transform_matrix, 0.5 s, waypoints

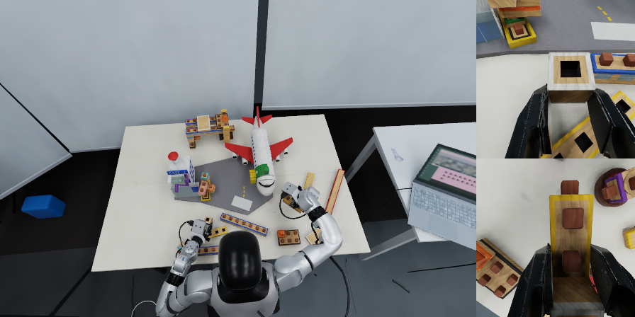R 305 -254 100, 21 16 -96, 71 -70 4, 31. L 264 135 58, 80 -38 -47, -41 -91 4, 31. Camera -83 6 1153, 52 -3 -85, -9 -100 -2
right matrix: 0.669 0.712 0.214 0.305 0.695 -0.701 0.160 -0.254 0.264 0.042 -0.964 0.100; gripper: 0.031
left matrix: 0.443 -0.407 0.799 0.264 -0.157 -0.912 -0.378 0.135 0.883 0.042 -0.468 0.058; gripper: 0.031

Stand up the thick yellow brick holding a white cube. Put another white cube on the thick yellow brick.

right matrix: 0.344 0.842 0.416 0.298 0.893 -0.430 0.133 -0.201 0.291 0.325 -0.900 0.186; gripper: 0.018
left matrix: 0.616 -0.429 0.661 0.229 0.114 -0.782 -0.613 0.106 0.780 0.453 -0.433 0.087; gripper: 0.018
